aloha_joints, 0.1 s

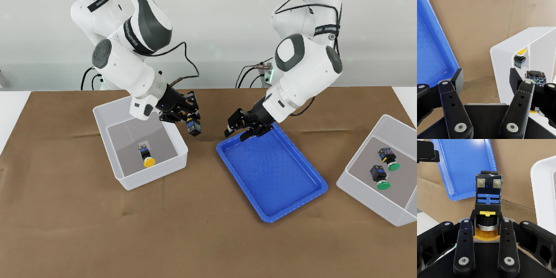R joints -29 2 54 -119 41 124 -5, 480 -43 190, -9 58 -81, 12 -80 -59, 31. L joints -18 4 -7 -117 -44 130 -4, 550 83 188, 6 -60 -80, 13 -79 60, 64. Camera 1035 -26 874, -57 3 -82, 3 100 2
[-0.317, 0.062, -0.126, -2.035, -0.776, 2.276, -0.069, 0.73, -0.509, 0.028, 0.946, -2.075, 0.724, 2.172, -0.093, 0.35]

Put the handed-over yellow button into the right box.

[-0.338, 0.124, -0.129, -1.965, -0.607, 2.285, -0.236, 0.73, -0.533, -0.154, 0.902, -2.154, 0.687, 2.083, -0.147, 0.00]
